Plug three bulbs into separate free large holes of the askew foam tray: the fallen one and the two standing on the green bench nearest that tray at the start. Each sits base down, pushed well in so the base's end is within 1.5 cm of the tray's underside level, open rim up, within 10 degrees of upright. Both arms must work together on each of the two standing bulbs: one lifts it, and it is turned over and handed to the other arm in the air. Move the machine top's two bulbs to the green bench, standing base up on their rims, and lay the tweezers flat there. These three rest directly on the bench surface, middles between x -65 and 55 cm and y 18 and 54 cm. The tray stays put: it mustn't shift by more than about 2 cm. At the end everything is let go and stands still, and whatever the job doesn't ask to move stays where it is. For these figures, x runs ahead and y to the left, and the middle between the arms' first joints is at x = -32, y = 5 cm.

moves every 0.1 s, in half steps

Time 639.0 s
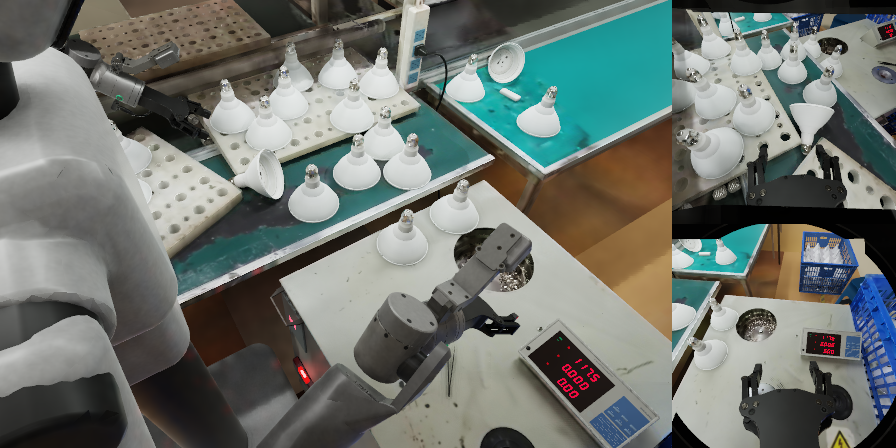C550 R557642332565557550563497422073e462633247 L427649447579560509514496401072e343617368

R479504524499492502488
R458508546496482502488
R440508567496474502492
R435510576496472502500
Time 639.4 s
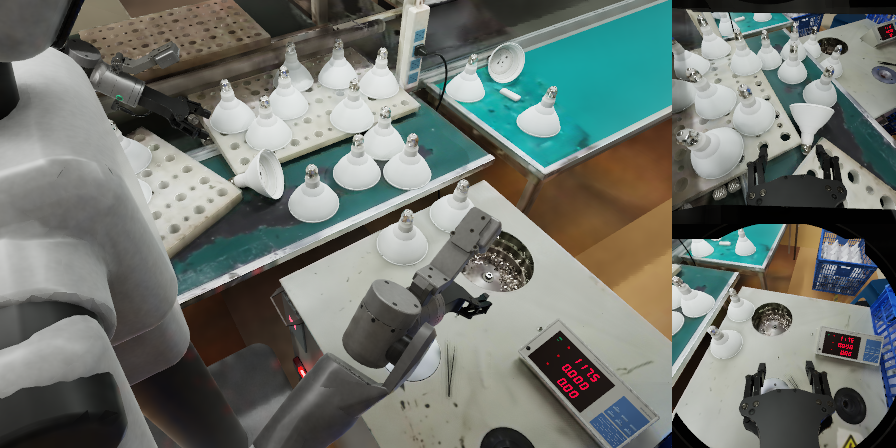C550 R548645342556560557572497431061e464633246 L427649447579560509514496401072e343617368

R425512588496468502500e541490495
R419512591496466502500e552490500
R419512591494464500500
R419512594494464500500
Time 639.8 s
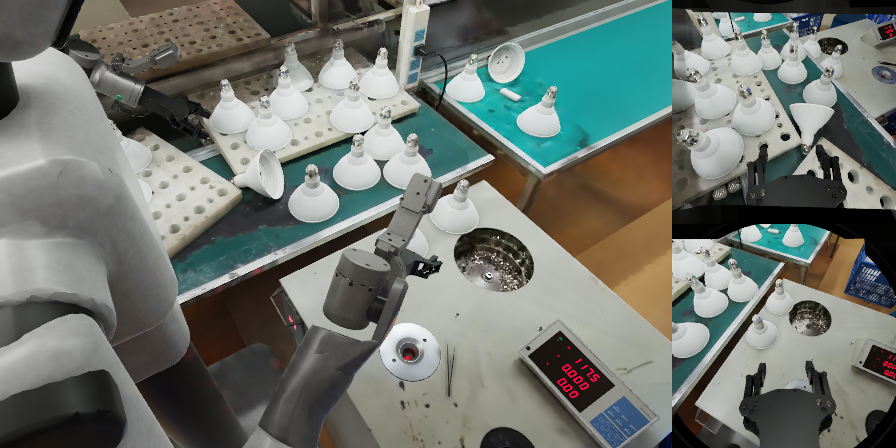C550 R531648361540563566587497451061e473631248 L427649447579560509514496401072e343617368

R421514593493466502500
R419514594495466503500
R418510596496464502500e562488550
R418512593494464500500e567484557
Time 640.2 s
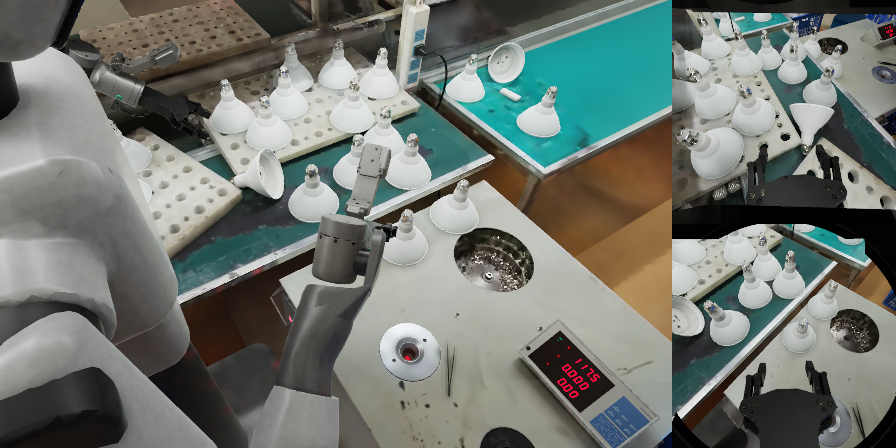C550 R513652379520567571597498475061e483630258 L427649447579560509514496401072e343617368

R422510594494466500500
R418510596496466502500
R422510591496466502500
R426510587496468502500
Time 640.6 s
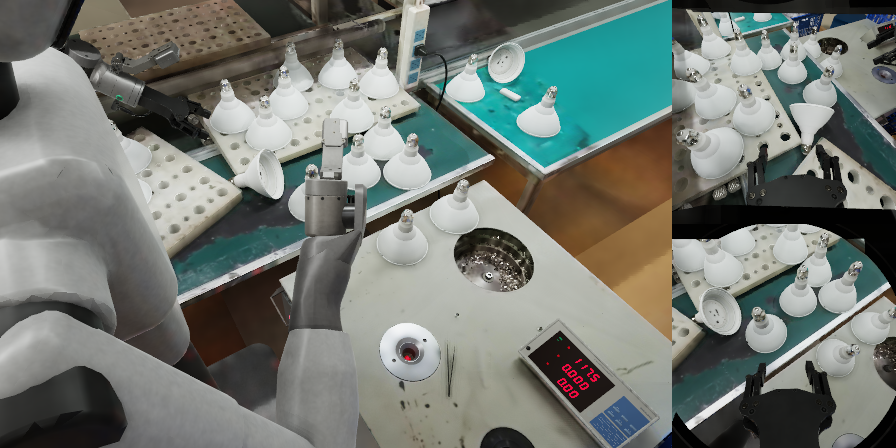C550 R495656398500570571600500499061e493627273 L427649447579560509514496401072e343617368

R445506571496474499500
R459504554497480497500e537468555
R467504545498484499500e532468546
R469504542498484499500
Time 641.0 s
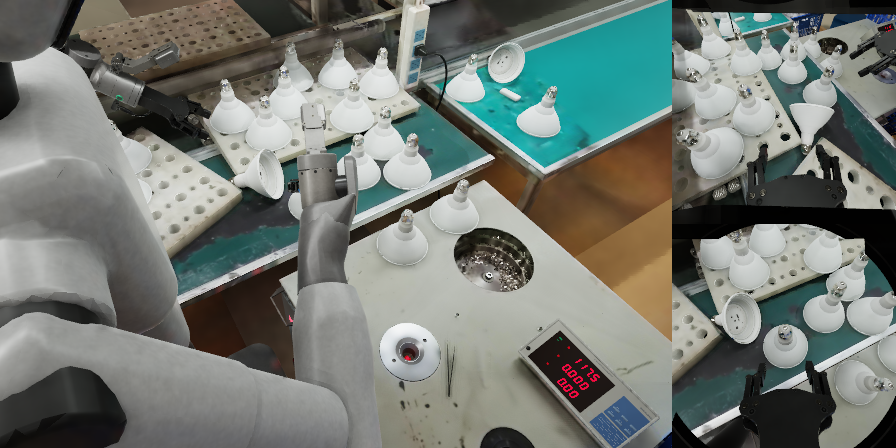C550 R486657409490572569599501514061e498622284 L427649447579560509514496401072e343617368

R481500526500490500500
R497498510
hold
hold
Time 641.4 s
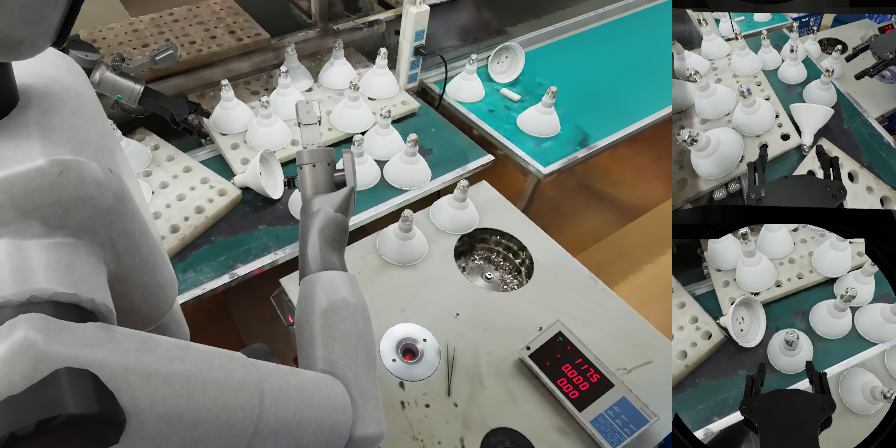C550 R484658411488572569599501516061e499621287 L427649447579560509514496401072e343617368

R502496501
R502496501
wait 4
R504516520
R509534539
R508546546
R502550547
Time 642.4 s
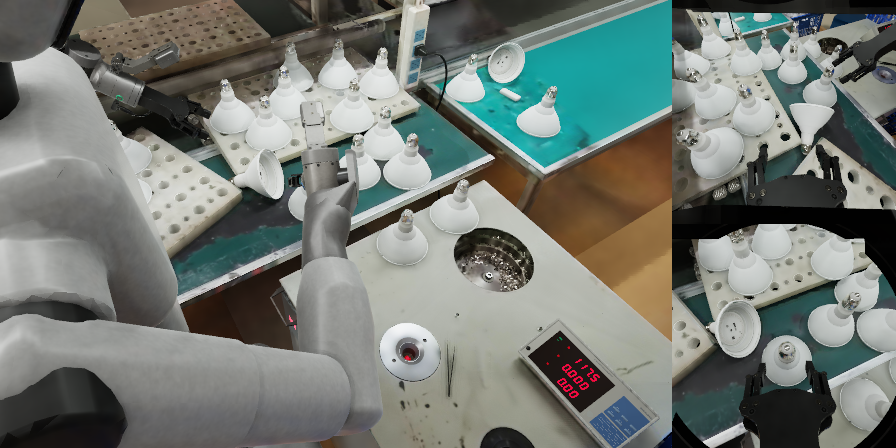C550 R486664419488571569599500517061e499620292 L427649447579560509514496401072e343617368

R499538536
R496528523
R498512512e504490514
R499506502e508490506
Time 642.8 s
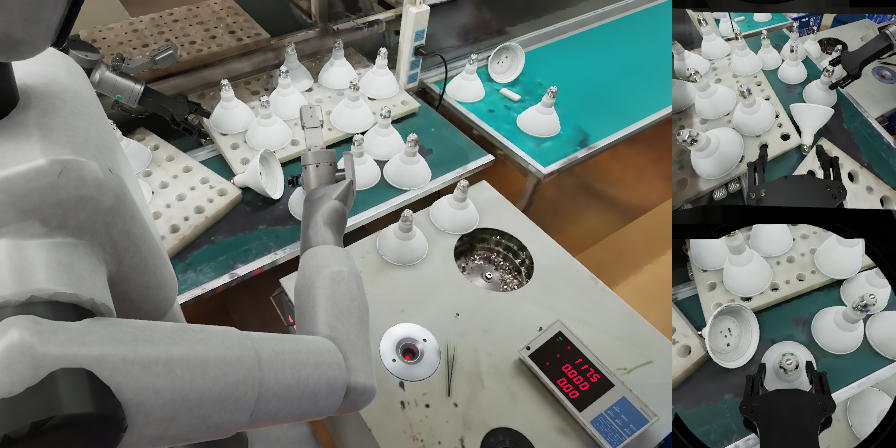C550 R484668423488571569599501517061e497619297 L427649447579560509514496401072e343617368

R506500500
R504502498
hold
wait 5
R500500500498500499460 L500500500500500500461
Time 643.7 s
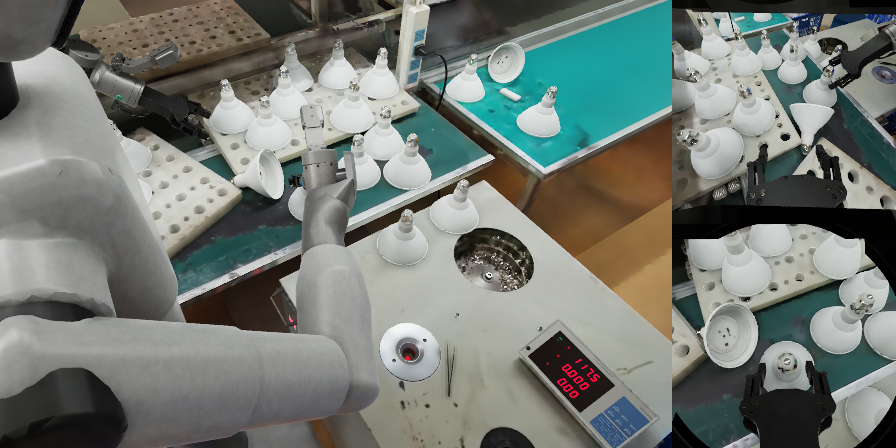C550 R485668423488572569599501517061e498618297 L427649447579560509514496401072e343617368

R500500500498500499460 L500500500500500500461
R499498502500500500460 L500500500500500500474e478474507
R497498503500500500469 L500500500500500500492e471466509
R497474503500500500469 L495506496
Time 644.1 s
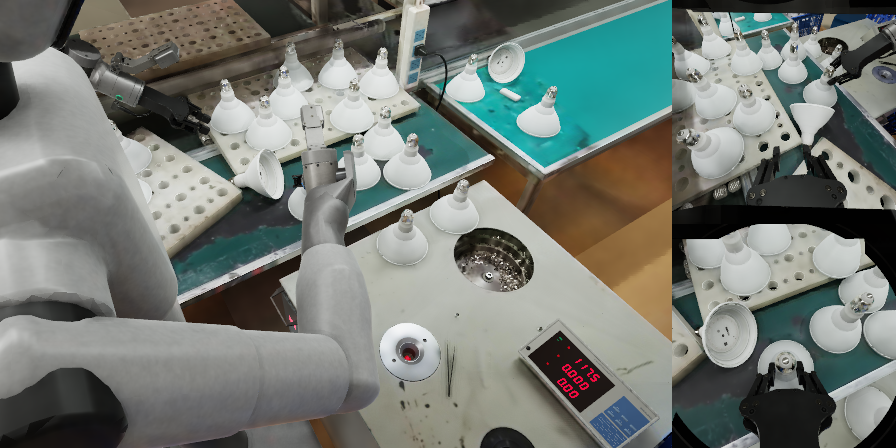C550 R485668423488572568599500516032e498618297 L427650447579561509514496401034e340614369

R499450502500500500469 L501500498
R500438503505502510490
R500442500504502520490e522484493 Le475468510
R499452492504504538490e521488484 Le474464512
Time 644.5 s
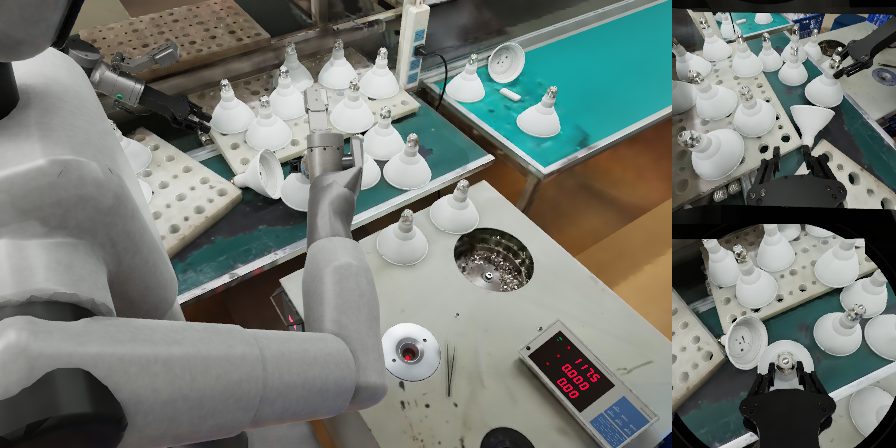C550 R483657422480569569598513516032e500616296 L427649447579560509514496401034e338612370

R502454491505506549490 L496504499
R503462490504510556490
R499472489505510559490
R498478487506508561490
